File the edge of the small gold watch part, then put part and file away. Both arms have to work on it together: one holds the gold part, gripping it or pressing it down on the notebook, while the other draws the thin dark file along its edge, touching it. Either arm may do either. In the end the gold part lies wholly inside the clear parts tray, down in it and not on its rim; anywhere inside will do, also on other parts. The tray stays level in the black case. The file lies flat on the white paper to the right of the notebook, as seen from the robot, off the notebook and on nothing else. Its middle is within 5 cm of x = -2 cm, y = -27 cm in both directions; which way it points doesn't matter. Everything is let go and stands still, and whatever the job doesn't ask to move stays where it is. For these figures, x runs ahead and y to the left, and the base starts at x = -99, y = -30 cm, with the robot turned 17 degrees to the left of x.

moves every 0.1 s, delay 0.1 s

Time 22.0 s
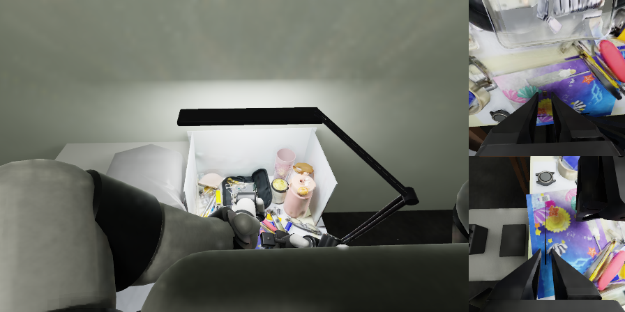C547 R529702316438578500499499600017e587599261 L511704333499600500600501494022e497590286

R500508501 L499507503
R501508500 L500507503
R501507499 L500506502
R501506500 L501504502
R499504501 L500503502
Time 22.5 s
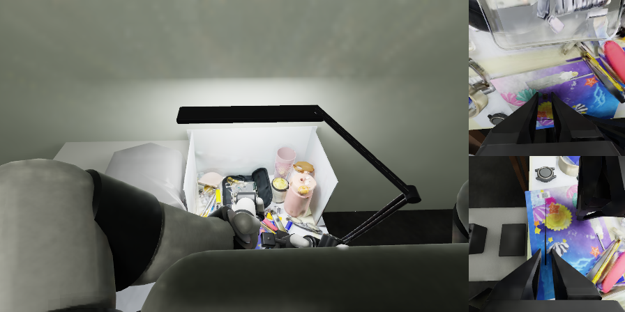C547 R530702316438578500499499600017e587599261 L511704333499600500600501494022e497590286

R500504500 L500503502
R500504500 L500503502
R500504500 L500503502
R500504500 L500503502
R501504500 L500503502
R500504500 L500503502
R500504500 L500503502
R500504501 L500503502
R500503500 L500503502
R500503500 L500503502
R500503500 L500503502
R499503500 L500503502
R499503500 L500503502
R499503500 L500503502
R499503500 L500503502
R499504500 L500503502
R500504500 L500503502
R501504500 L500503502
R501504499 L500503502
R500504500 L500503502
R500504500 L500503501
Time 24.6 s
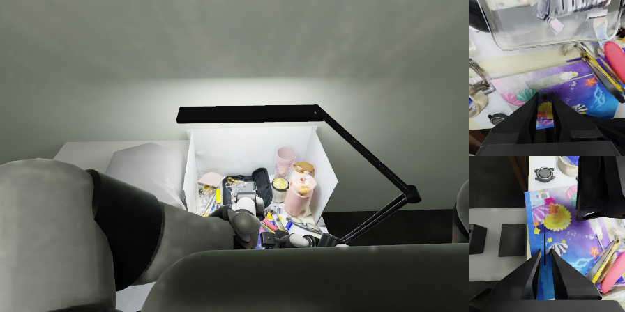C547 R530702317438578500499499600017e587599261 L511703334499600500600501494022e497590286

R500504500 L500504500
R500504500 L500504500
R500504500 L500504500
R500505500 L500504500
R500505500 L500505500
R501507500 L500505500
R500507500 L500505500
R501506500 L500505500
R500505500 L500505500
